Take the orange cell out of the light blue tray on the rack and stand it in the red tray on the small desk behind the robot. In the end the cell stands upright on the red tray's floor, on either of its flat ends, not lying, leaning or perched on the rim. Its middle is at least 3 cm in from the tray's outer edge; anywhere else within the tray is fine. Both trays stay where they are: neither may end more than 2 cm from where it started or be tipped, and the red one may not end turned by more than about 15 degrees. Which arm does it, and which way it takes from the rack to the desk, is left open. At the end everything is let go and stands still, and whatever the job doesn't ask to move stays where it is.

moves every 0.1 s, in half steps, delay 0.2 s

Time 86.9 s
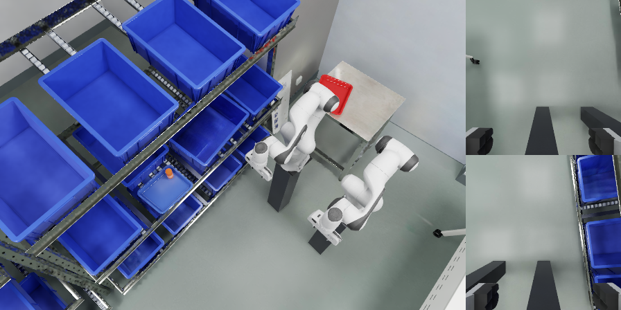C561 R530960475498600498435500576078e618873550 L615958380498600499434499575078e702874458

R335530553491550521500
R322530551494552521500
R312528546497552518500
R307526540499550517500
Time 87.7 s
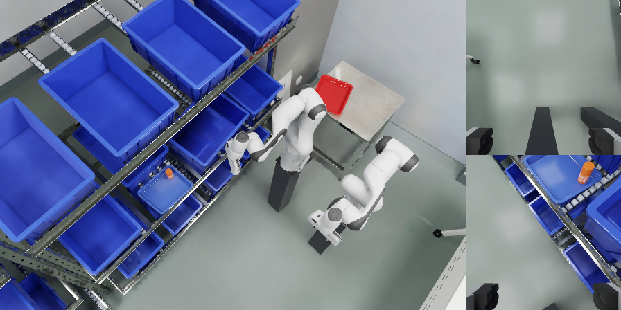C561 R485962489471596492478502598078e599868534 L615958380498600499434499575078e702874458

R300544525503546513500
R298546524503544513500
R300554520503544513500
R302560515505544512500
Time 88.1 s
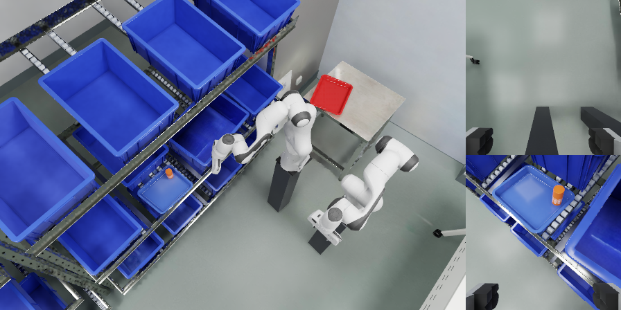C561 R458964494463593500502501600078e578869525 L615958380498600499434499575078e702874458

R305570510505544512500
R308576505506542510500
R319586495508542509500
R328592488509542508500
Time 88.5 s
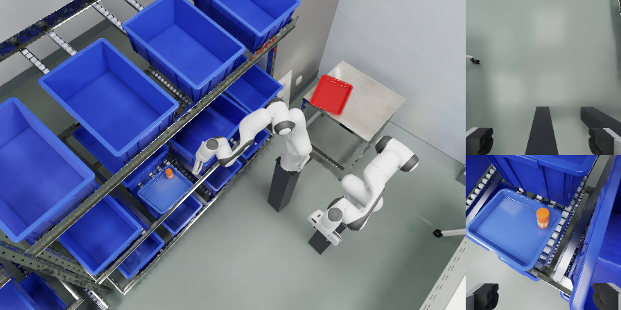C561 R432971497458590509525502597078e556878518 L615958380498600499434499575078e702874458

R343600480511540506500
R351604475510540505500
R371604474510536505500
R387600473507534505500
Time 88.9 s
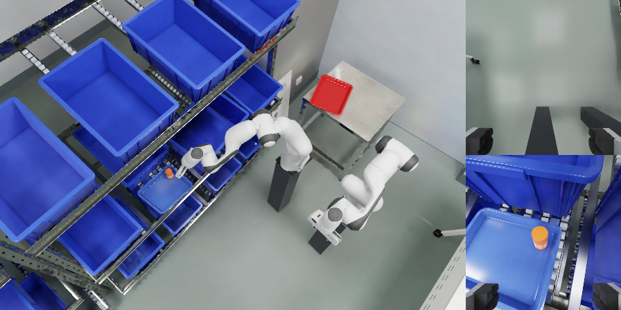C561 R410983496458589519545502590078e538894509 L615958380498600499434499575078e702874458

R411588474505526503500
R429574476504522502500
R449552481503516503500
R463534487501512502500
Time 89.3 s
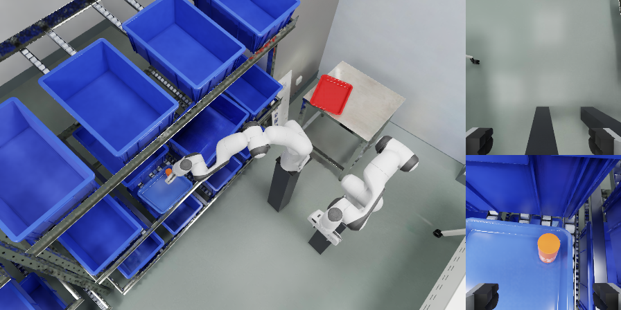C561 R397996493461588528558500582078e526913504 L615958380498600499434499575078e702874458

R475520493501508502500
R485512497
R492508499
R493508501
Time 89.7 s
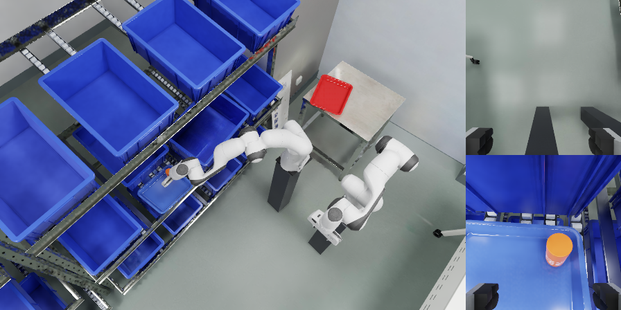C561 R392999491461587530561500579078e522923502 L615958380498600499434499575078e702874458

R496510501
R496512501
R496512501
R496510498
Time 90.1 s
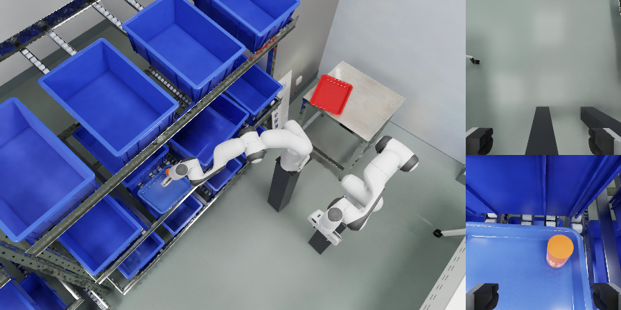C561 R392999491462587531562500578078e522924502 L615958380498600499434499575078e702874458

R497506497
hold
hold
R501496502
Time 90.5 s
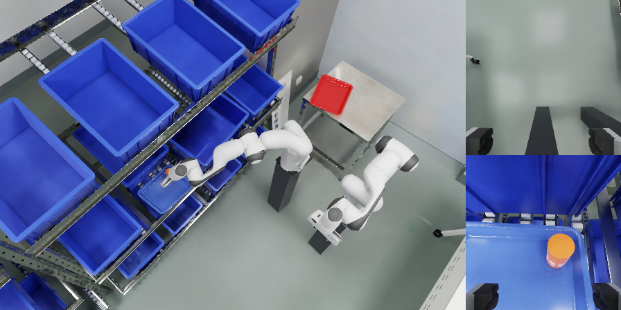C561 R391999491462587531563500578078e521926502 L615958380498600499434499575078e702874458

R503496503
R503498503
R504498502
hold
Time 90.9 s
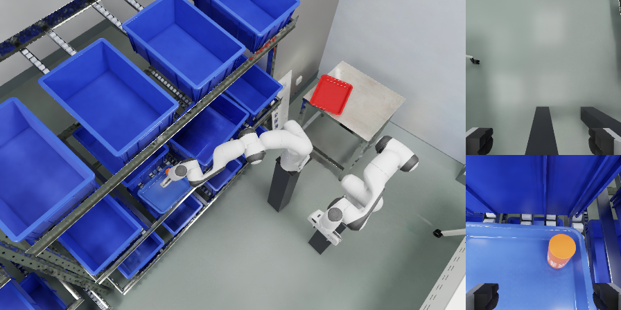C561 R391999491462587531563500578078e521926502 L615958380498600499434499575078e702874458

hold
hold
hold
hold
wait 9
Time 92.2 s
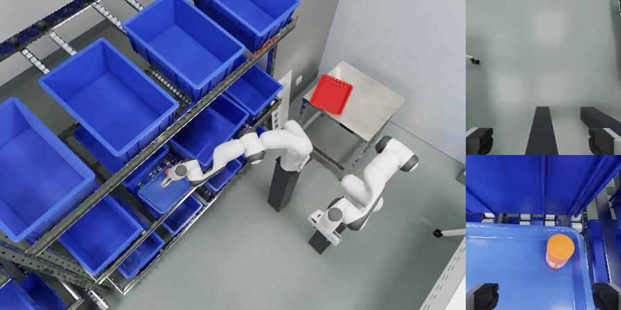C561 R391999491462587532563499577078e522926502 L615958380498600499434499575078e702874458

hold
hold
hold
hold
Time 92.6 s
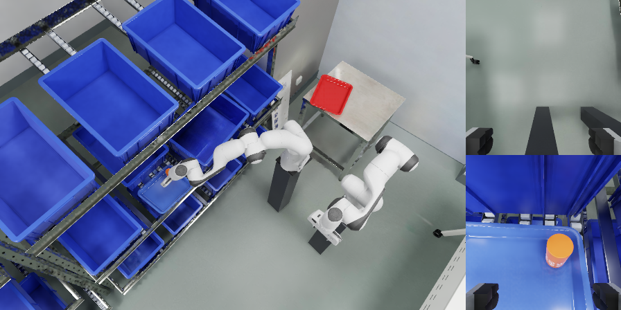C561 R391999491462587531563499577078e522926502 L615958380498600499434499575078e702874458

R492510507503504503500
R489518512504506505500
R478542530509512511500
R467562544514518517500
R464562541517514517500
R454570542521510521500
R449572539525506526500
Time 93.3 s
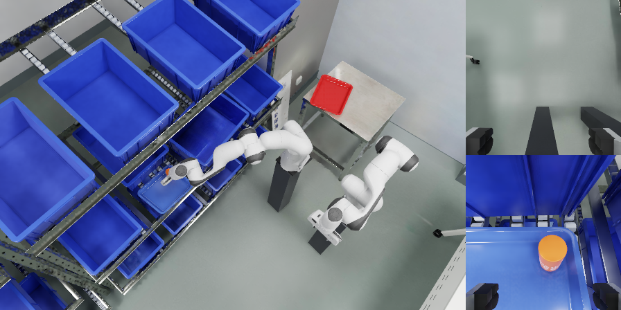C561 R391999495463586535569500573078e521928502 L615958380498600499434499575078e702874458

R453554528522504523500
R456552525522500523500
R456550525524498522500
R458544525522496523500
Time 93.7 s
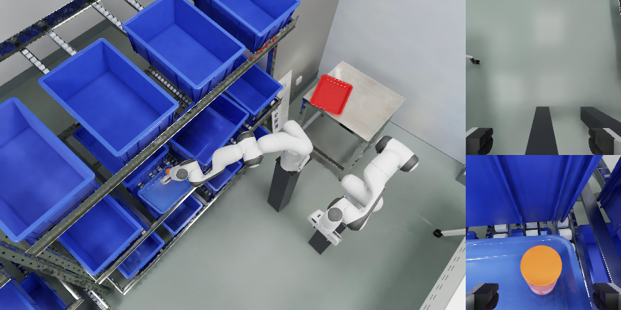C561 R388999503459580544573500568078e519937502 L615958380498600499434499575078e702874458

R460542521522494523500
R468534512519494518500
R473526502516494515500
R478516496512494511500
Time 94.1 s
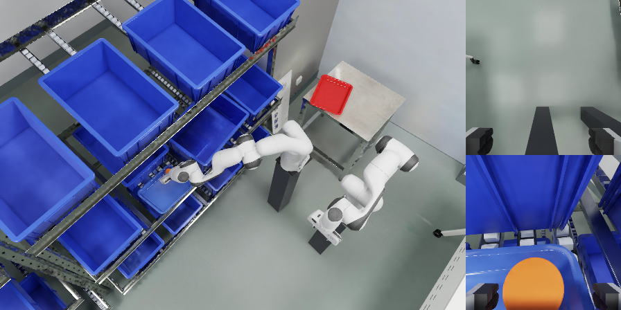C561 R385999508454573550574500568078e518946503 L615958380498600499434499575078e702874458

R479508491511494509500
R482506492509494508500
R485506492507496508500
R486508493508496506460
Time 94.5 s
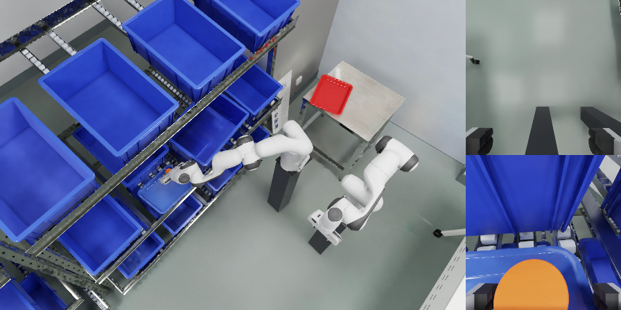C561 R383999509452571552573500568078e518949503 L615958380498600499434499575078e702874458

R486508493508496506460
R486506493505496506460
R487502491504496505460
R489498491500498503460
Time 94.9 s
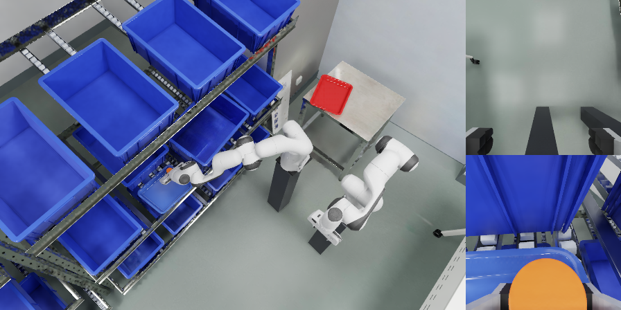C561 R383999509451569553573499569044e518951503 L615958380498600499434499575078e702874458

R492498491500498503460
R495486491
R495476491
R497442484
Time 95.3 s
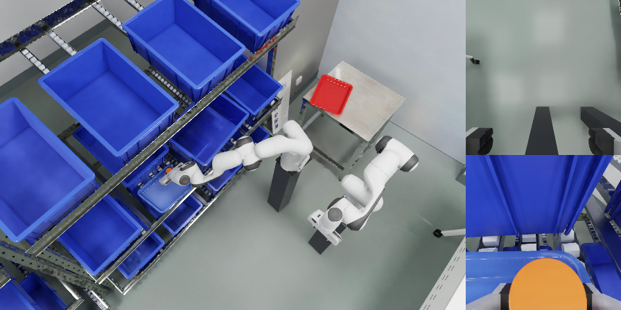C561 R382999509449567554572499569044e518953504 L615958380498600499434499575078e702874458

R499410477
R505376464498496501490
R512352453500496500490
R519366455502496499490
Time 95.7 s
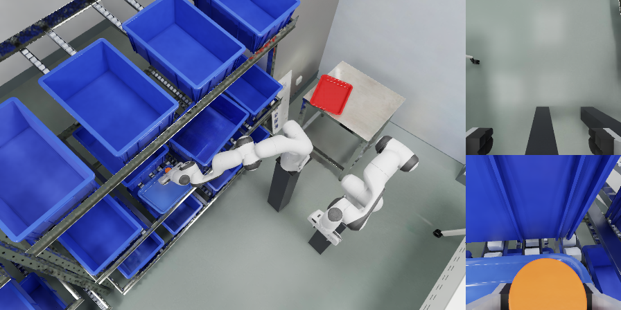C561 R381999508448566554572500570044e518951503 L615958380498600499434499575078e702874458

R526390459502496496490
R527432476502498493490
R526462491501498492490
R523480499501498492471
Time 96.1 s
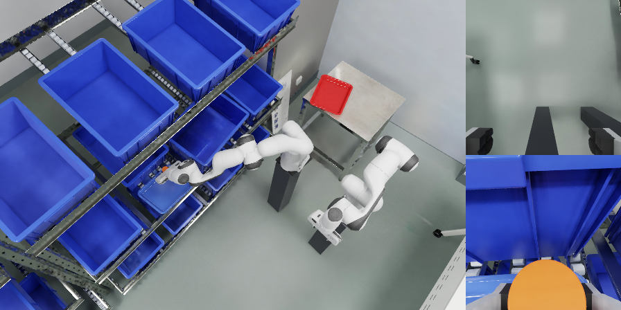C561 R380999501444564553570502571036e519941500 L615958380498600499434499575078e702874458

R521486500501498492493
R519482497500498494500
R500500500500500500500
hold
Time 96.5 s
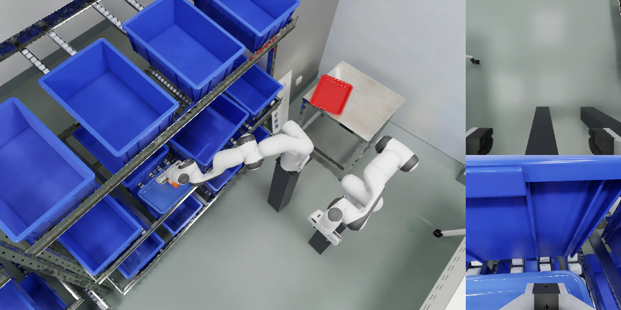C561 R381999502445565553570501571000e520939499 L615958380498600499434499575078e702874458

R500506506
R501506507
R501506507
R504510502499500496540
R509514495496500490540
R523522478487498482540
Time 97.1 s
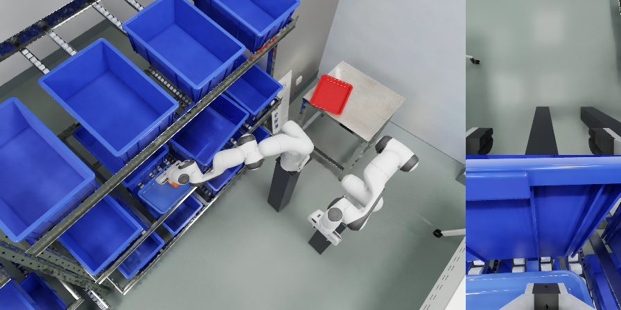C561 R381999501445565553570501571004e520938498 L615958380498600499434499575078e702874458

R538530459478496474540
R558530439468496467533
R573524429463496460519
R582512429466498461500
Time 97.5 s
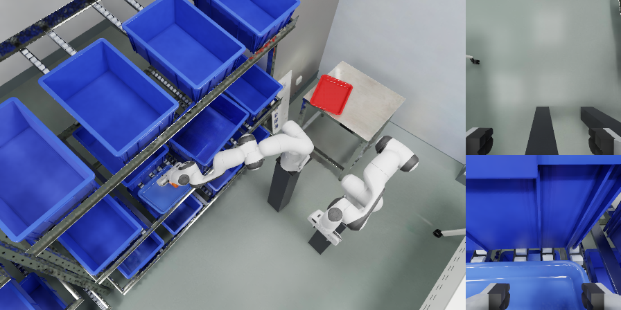C561 R383999497448570549568500573067e521937498 L615958380498600499434499575078e702874458

R586502431469498464500
R579498442474498470500
R573498453478500474500
R560498469482500479500
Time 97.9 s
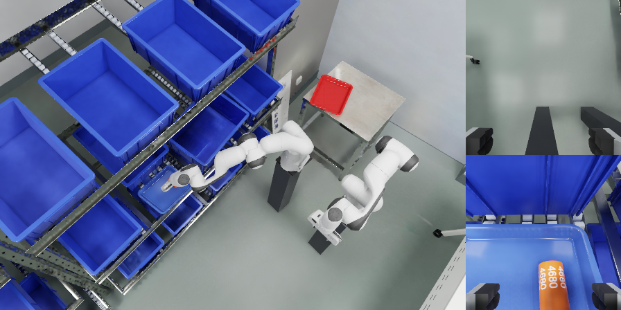C561 R392999485458583538567499574076e522931496 L615958380498600499434499575078e702874458

R548500479486500483500
R535500488490502488500
R526502496491502489500
R521502497492502491500
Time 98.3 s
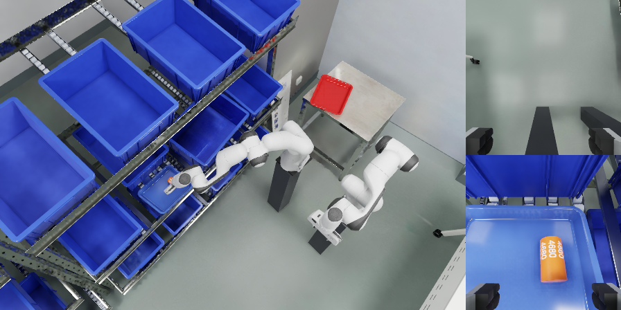C561 R398999480464587532566499575076e524925496 L615958380498600499434499575078e702874458

R519502497493502492500
R516500497493500492500
R516498497493500492500
R514498498495500494500
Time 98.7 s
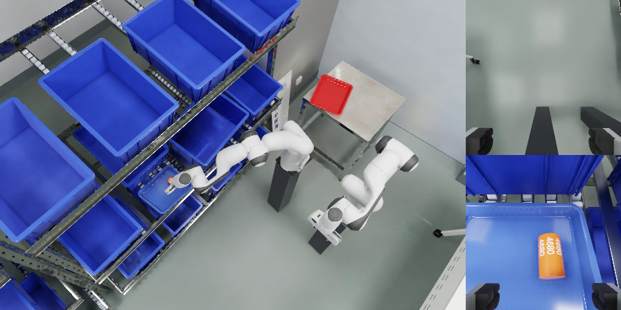C561 R399999480465588532566499575076e525924496 L615958380498600499434499575078e702874458

R510496499496502495500
R506498500
hold
hold
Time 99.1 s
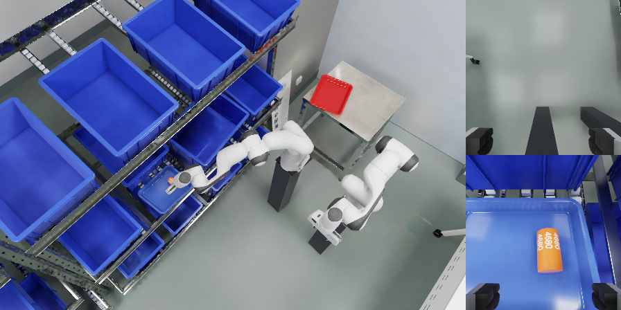C561 R401999479468590530567499575076e525922496 L615958380498600499434499575078e702874458

R497504503
R497504503
R496502501
R496502501
R496502501
R496502501
R496502501
R496502498
R496502498
R496500498
R496500498
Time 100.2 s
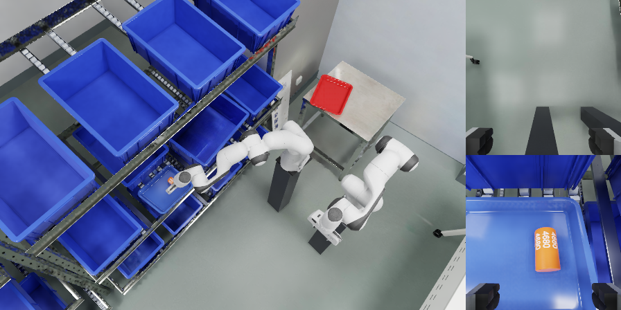C561 R402999480468590530567499574076e525922496 L615958380498600499434499575078e702874458

R496500498
R496500498
R496500498
R493506504501498502490
R488512508501498502490
R479530521504496505500
R469548532505496506506
R462570538508494509500
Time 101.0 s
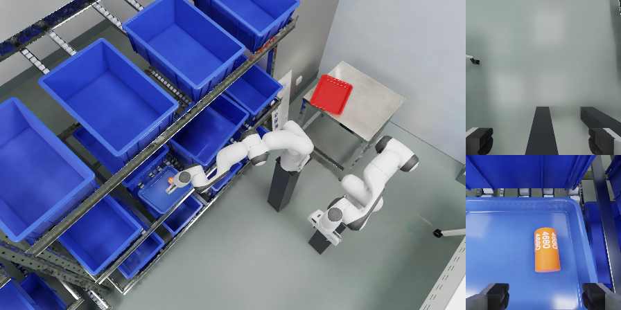C561 R401999480468590530567499574062e525922497 L615958380498600499434499575078e702874458

R457584542510492512500
R464566531509494511500
R467562526512494511500
R469558522512492511500
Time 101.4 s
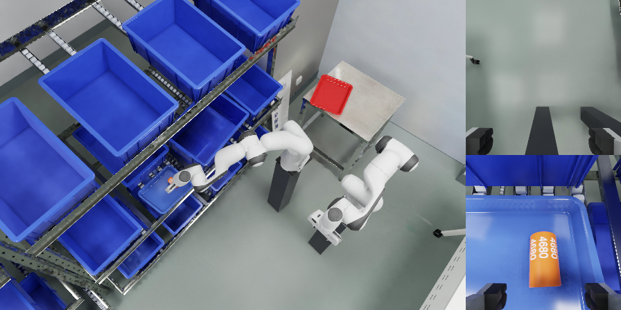C561 R398999486466589530566500575064e522928498 L615958380498600499434499575078e702874458

R470556518512492511500
R473556518512494511500
R476550515511494509500
R478542511511496509500
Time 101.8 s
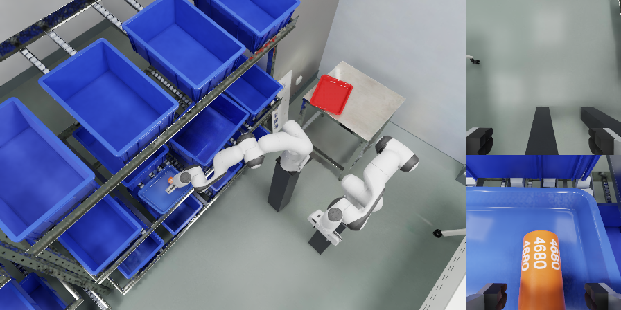C561 R395999489463588530564500577064e520936499 L615958380498600499434499575078e702874458

R480528507509496508500
R483516504508498509500
R484506503507498508500
R487500503507498508500
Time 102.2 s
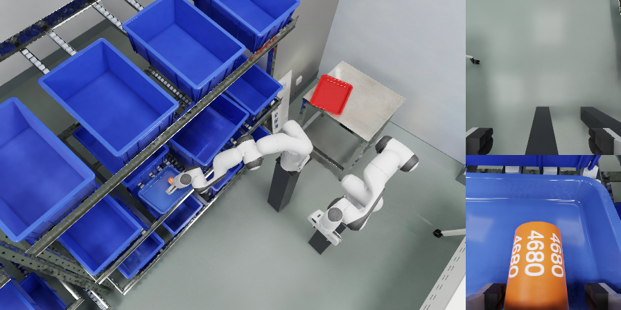C561 R394999491462587531563500578064e519943500 L615958380498600499434499575078e702874458

R489498502508498506500
R490498501508498506500
R491498502508498506460
R491500502508498506460
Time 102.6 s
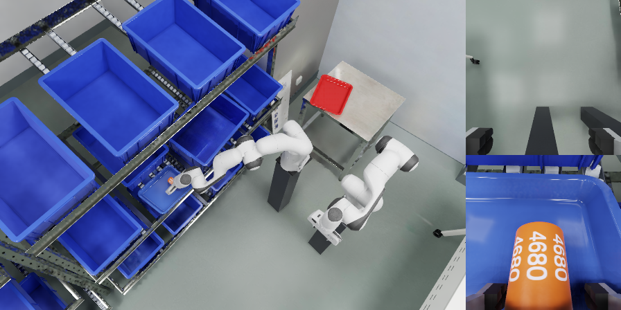C561 R393999491461587531563500578065e519944501 L615958380498600499434499575078e702874458

R494500502507500505460
R496502501504502505460
R499502498503502503460
R500502497501500502460
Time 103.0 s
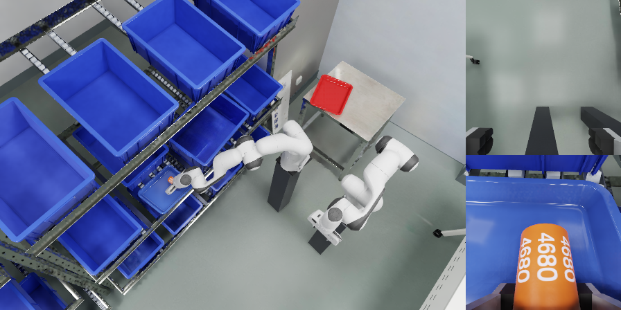C561 R392999491460586533562499578043e519945501 L615958380498600499434499575078e702874458

R502492496
R503480497
R503448497
R503414500
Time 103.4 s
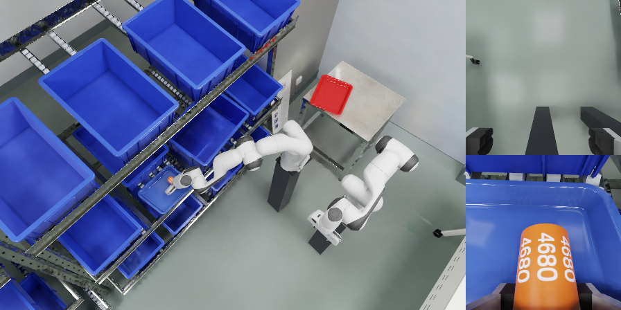C561 R392999491459585534562499578043e519945500 L615958380498600499434499575078e702874458

R504378502
R511352504
R521368506499502493490
R531394508501502489490
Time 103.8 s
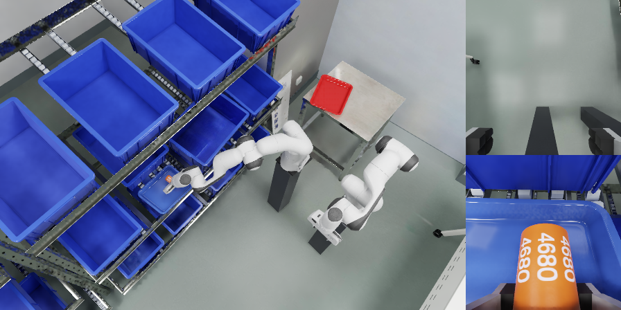C561 R389999490455583533562502578043e519942500 L615958380498600499434499575078e702874458

R535438507501500489490
R535470507501500489490
R532490507501498489490
R531494508501498489490
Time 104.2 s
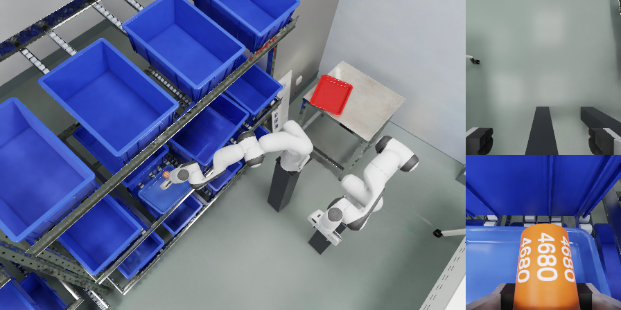C561 R388999490455583533563503578043e521932500 L615958380498600499434499575078e702874458

R526490506502498490490
R524484506501498492490
R522484504501498492490
R521488506499500493490
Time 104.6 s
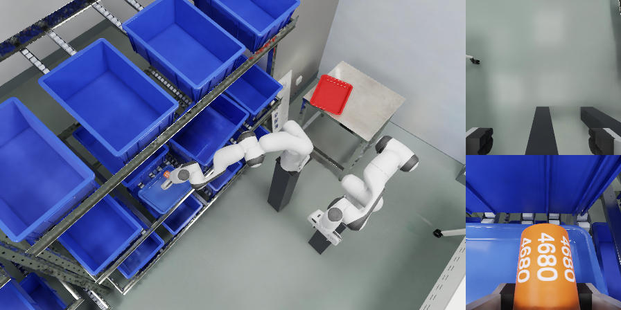C561 R390999490456583534563501578043e521931499 L615958380498600499434499575078e702874458

R517498507499502493490
R512506505
R507512502
R502512499
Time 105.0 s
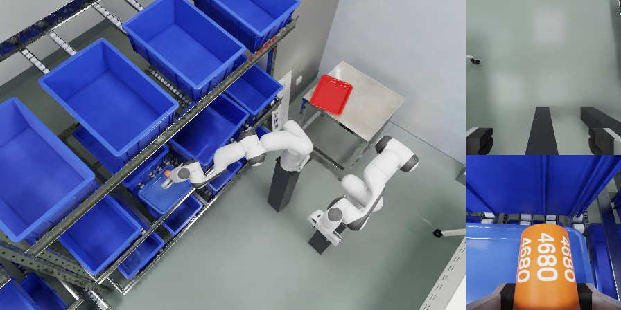C561 R392999491458584534562499578043e522927499 L615958380498600499434499575078e702874458

R496508498
R493502498
R492500499
R492500499
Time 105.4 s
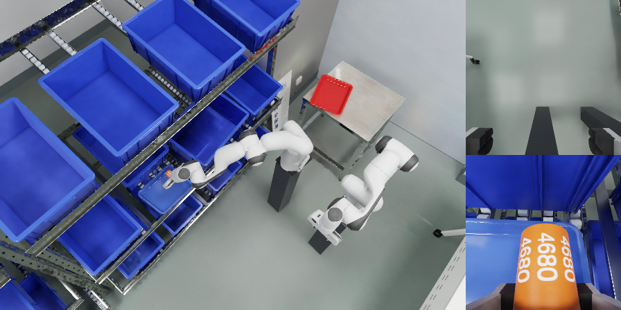C561 R393999491460585534563498578043e523926499 L615958380498600499434499575078e702874458

R492500499
R492500499
R492500499
R493500501
R494504500
R497506500
R497506500
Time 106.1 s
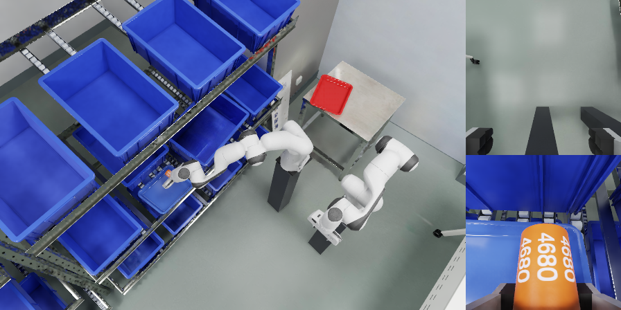C561 R393999491460585534563499578043e522926499 L615958380498600499434499575078e702874458

R499506498
R497504497
hold
hold
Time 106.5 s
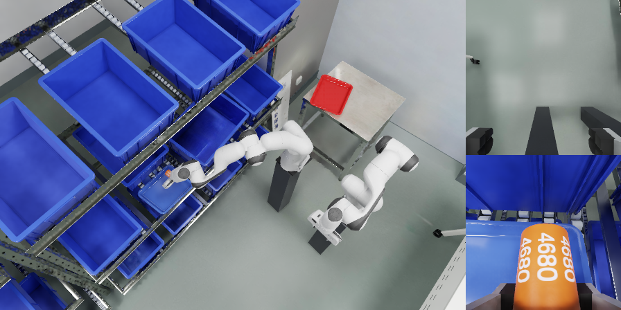C561 R392999491460585534563499578043e522927499 L615958380498600499434499575078e702874458

hold
hold
hold
hold
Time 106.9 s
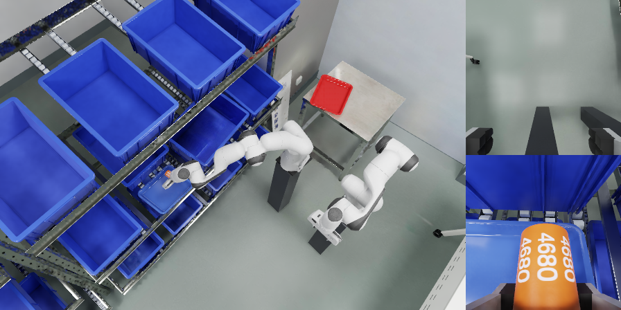C561 R392999491459585533563499578043e522927499 L615958380498600499434499575078e702874458

R504486507500498500490
R506470510500496500490
R517432525497490497490
R527394537496486495490
R556360555495482494490
R582340567492482491490
R617344574491482487490
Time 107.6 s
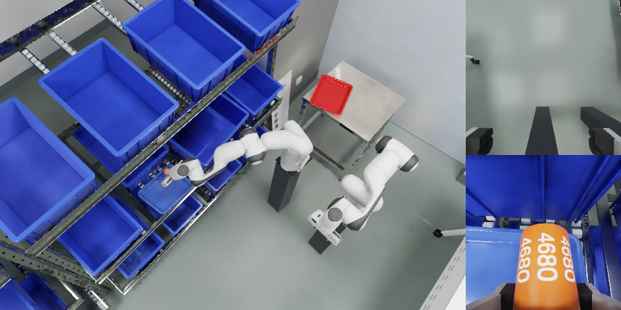C561 R391999494458585532560499580043e523922501 L615958380498600499434499575078e702874458

R641356574490482485490
R665380574490484485490
R680400577488484486490
R693424579490486488490
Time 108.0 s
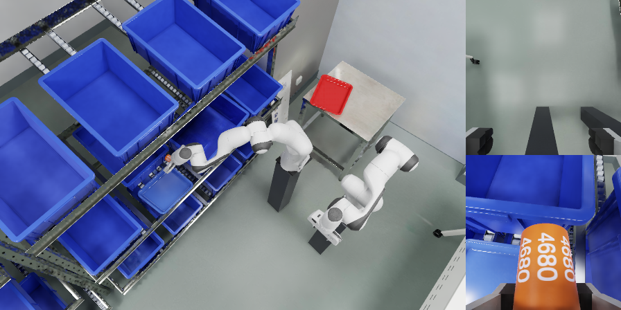C561 R399976507459587528554498584043e533901508 L615958380498600499434499575078e702874458

R701438583490486488490
R708452584492488488490
R711460587492488488490
R712470589492488488490
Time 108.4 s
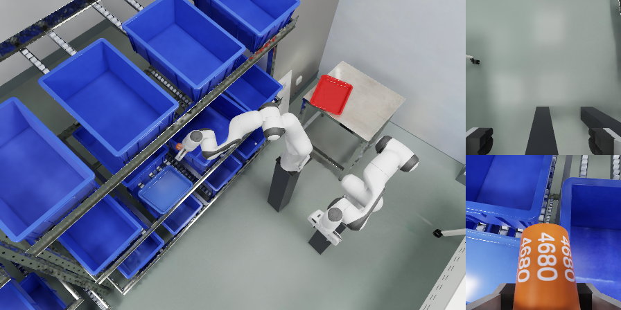C561 R419962519463590522550499587043e550882517 L615958380498600499434499575078e702874458

R713478591492486488490
R713486591494486487490
R715492589494486487490
R716498588493484485490
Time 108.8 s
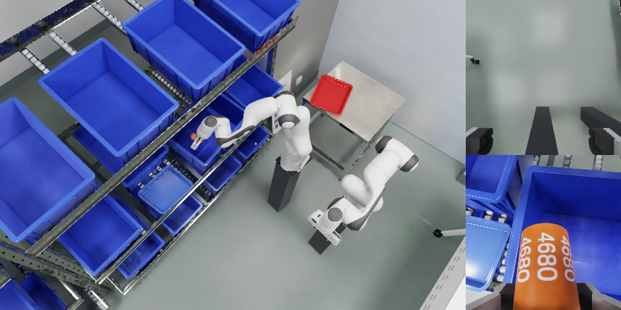C561 R443956535468593518547499588043e571871528 L615958380498600499434499575078e702874458

R714502585491482484490
R711508585491480484490
R710512583490478482490
R705518581490476482490
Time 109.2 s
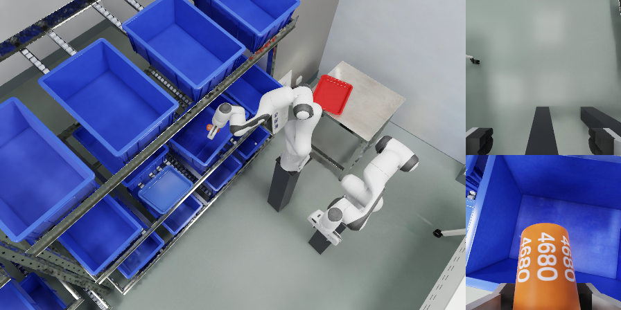C561 R468953551475596513542498591043e593868538 L615958380498600499434499575078e702874458

R701522577490476482490
R697526575491474484490
R692530572493474482490
R688534570493472482490
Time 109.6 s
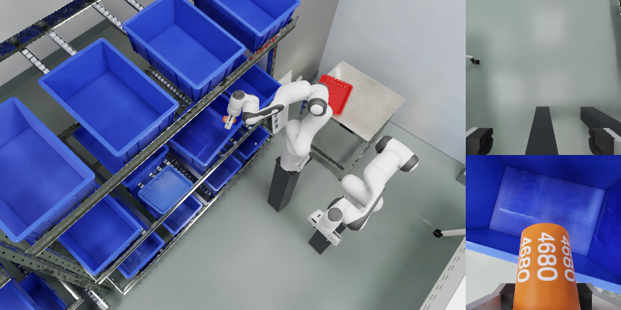C561 R494953568485599507534498594043e615871544 L615958380498600499434499575078e702874458

R682536570493472482490
R676540569493470482490
R674542569494470481490
R668544569494470481490
